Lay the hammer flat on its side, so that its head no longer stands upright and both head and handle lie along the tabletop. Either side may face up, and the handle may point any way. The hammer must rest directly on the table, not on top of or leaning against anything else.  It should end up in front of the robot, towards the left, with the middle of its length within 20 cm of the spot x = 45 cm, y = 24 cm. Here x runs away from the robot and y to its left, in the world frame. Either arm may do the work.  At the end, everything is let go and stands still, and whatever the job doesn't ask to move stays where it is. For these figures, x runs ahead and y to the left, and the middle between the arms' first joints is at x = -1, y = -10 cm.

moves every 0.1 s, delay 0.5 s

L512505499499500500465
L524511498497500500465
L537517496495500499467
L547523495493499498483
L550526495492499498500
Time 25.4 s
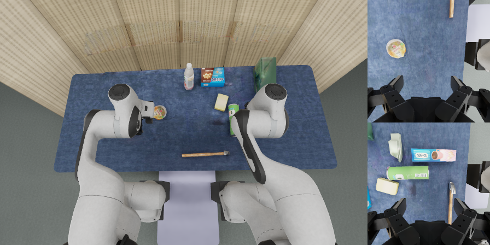C571 R574723324500600502497502400085e571639204 L447721324499600501499501400085e446640204

L550528496491499498500
L550528497491498498500
L549527498491498498500
L549526499490498497500
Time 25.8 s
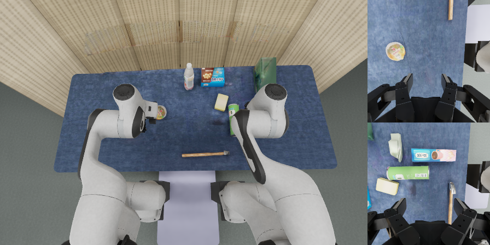C571 R574723324500600502497502400085e571639204 L454723323499600499498499400050e446639206

L550525500489498497500
L550524501489498497500
L550525501489498497500
L551526500488498498500
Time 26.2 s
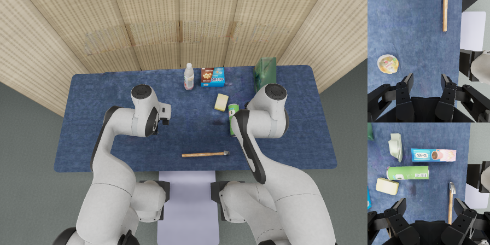C571 R574723324500600502497502400085e571639204 L469731321500600491498491400050e446636213

L551526499488498498500
L551526499488498498500
L552527498488498497500
L551526498488498497500
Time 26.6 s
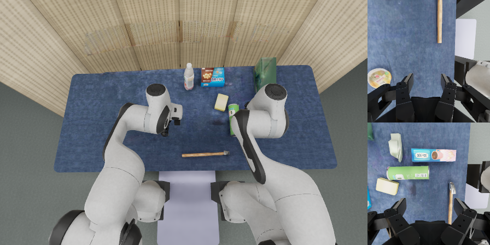C571 R574723324500600502497502400085e571639204 L482737319503598481498481402050e447633223

L551527498488498497500
L551528497488498498500
L550528497489498498500
L550530496489498498500
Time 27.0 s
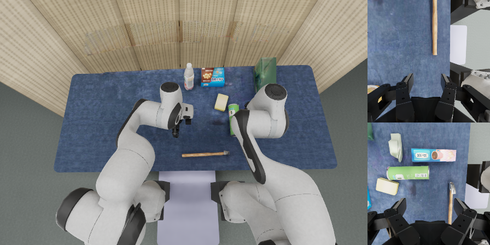C571 R574723324500600502497502400085e571639204 L494743318504596471497471404050e450632235

L551531495490498498500
L549530494490497498500
L549531492490497498500
L548532491491497498500
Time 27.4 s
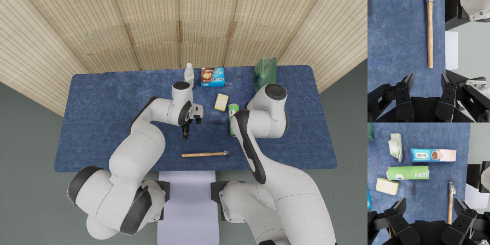C571 R574723324500600502497502400085e571639204 L507750316506592462497462408050e454632248

L547533491491498498500
L543534490493498498500
L539533489494498499500
L534530489495497499500
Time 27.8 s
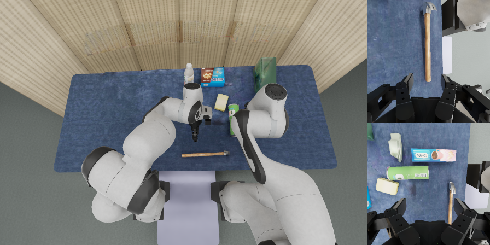C571 R574723324500600502497502400085e571639204 L517757314507589455496455411050e459634258

L529526490496497499500
L524520493497497499500
L519517494498497499500
L515514494498497499500
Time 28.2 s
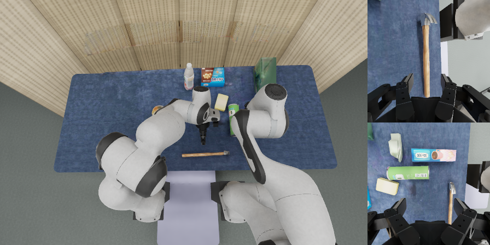C571 R574723324500600502497502400085e571639204 L529766311508586449495450414050e464638268

L513513494499497499500
L512513493499497499500
L512513493499497500500
L511514492498497500500
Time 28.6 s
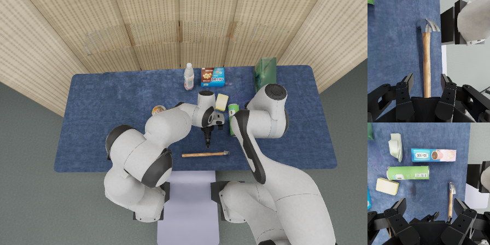C571 R574723324500600502497502400085e571639204 L533771309508585448495448415050e467640273

L511514491498497500500
L510512493499497499500
L509509494
L507507495
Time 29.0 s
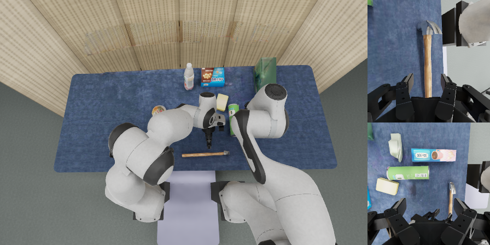C571 R574723324500600502497502400085e571639204 L535774308509585448495448415050e468642275

L506506495
L506505495
L506505495
L504505495
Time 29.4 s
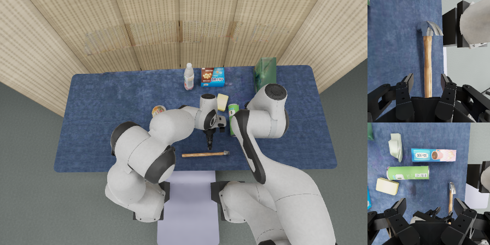C571 R574723324500600502497502400085e571639204 L536776307509585448495448415050e469642276

L502505496
L501503498
hold
hold
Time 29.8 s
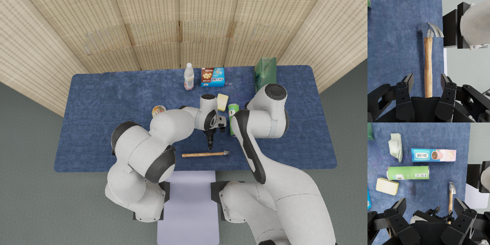C571 R574723324500600502497502400085e571639204 L537776307510584448496448415050e469643276

hold
hold
hold
hold
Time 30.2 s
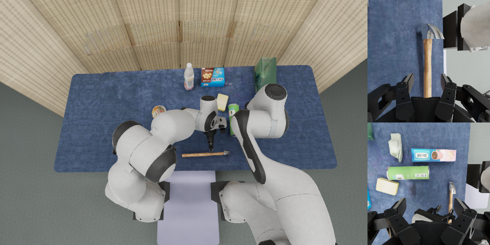C571 R574723324500600502497502400085e571639204 L538778306511584447497447415050e469643276

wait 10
L499508494
L499517488
L499526482
L499532479
L499533479
L500527484
L500523488
L501519491
L501517491
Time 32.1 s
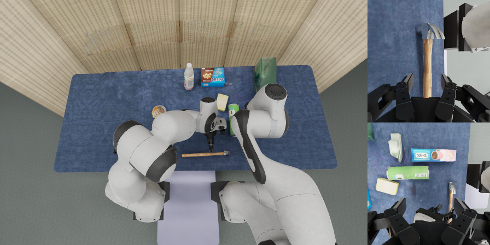C571 R574723324500600502497502400085e571639204 L538781303511585448498448415050e470643277

L500517491
L500514492
L500514492
L500514493
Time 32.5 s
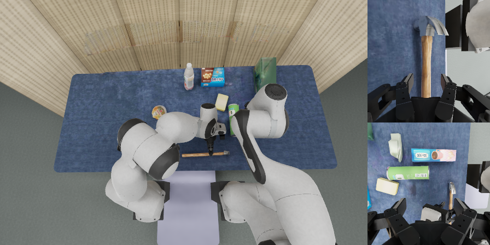C571 R574723324500600502497502400085e571639204 L538787300511584448498447415050e472645279

L500513493
L500512493
L500512494
L500510495
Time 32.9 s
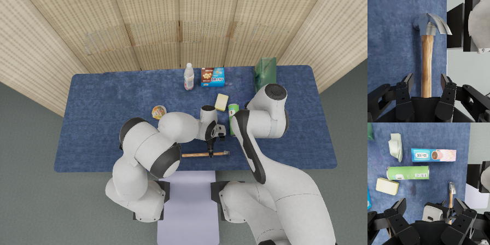C571 R574723324500600502497502400085e571639204 L539790298511585448499447415050e473646280

L500509495
L499508496
L499508496
L499507496
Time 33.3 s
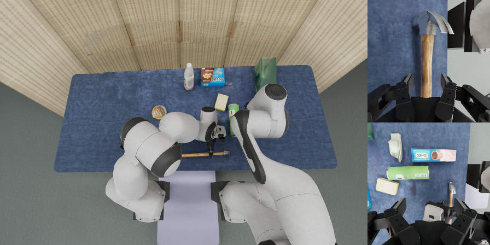C571 R574723324500600502497502400085e571639204 L539791297511585448499447415050e474647281

L499507496
L499507496
L500505498
L500503499
hold
